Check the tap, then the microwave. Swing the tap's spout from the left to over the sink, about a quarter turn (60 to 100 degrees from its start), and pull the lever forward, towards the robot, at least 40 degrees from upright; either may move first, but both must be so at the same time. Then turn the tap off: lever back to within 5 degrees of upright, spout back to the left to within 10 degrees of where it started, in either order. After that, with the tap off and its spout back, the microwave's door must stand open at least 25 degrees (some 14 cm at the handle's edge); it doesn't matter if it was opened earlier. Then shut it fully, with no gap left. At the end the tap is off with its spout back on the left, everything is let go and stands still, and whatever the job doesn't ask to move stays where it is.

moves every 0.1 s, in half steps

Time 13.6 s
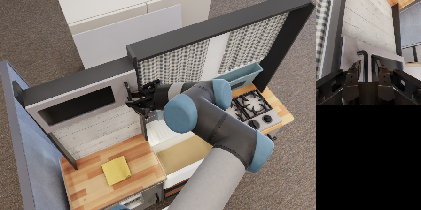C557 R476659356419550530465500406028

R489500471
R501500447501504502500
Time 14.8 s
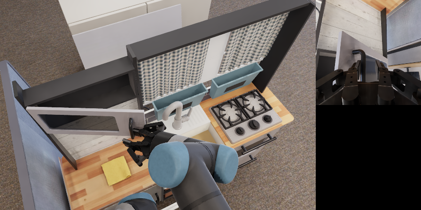C557 R478659324426550545448500415028

R489500458501508502500
R493500480
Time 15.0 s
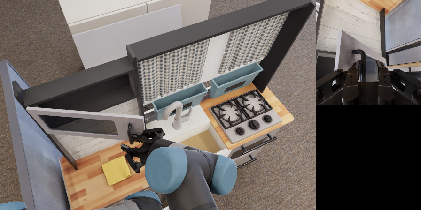C557 R477659319427550547446500416028

R496498491
R498498497
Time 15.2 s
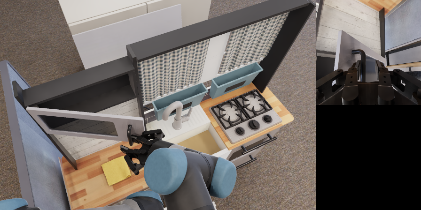C557 R476659319428550548445500416028

hold
hold
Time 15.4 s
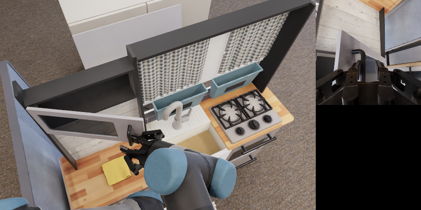C557 R476659318427550548445500416028

hold
hold
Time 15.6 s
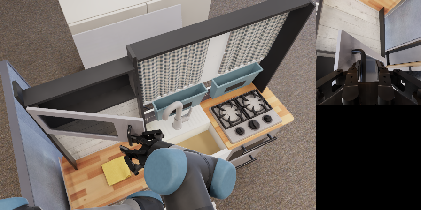C557 R476659318427550548445500416028

R508498514
R513496528
R515496551499498498500
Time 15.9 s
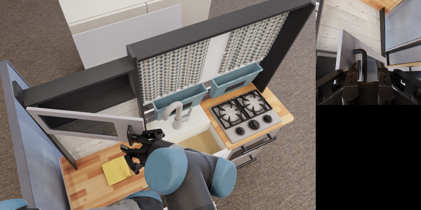C557 R477659320427550548445500416028

R518494569499496498500
R516496595500492500500
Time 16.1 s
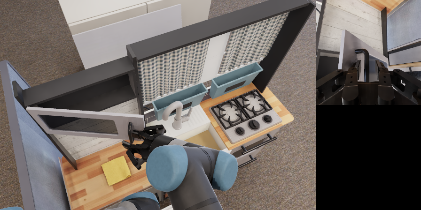C557 R478659322427550547446500416028

R511496616500490500500
R502496633500488500500
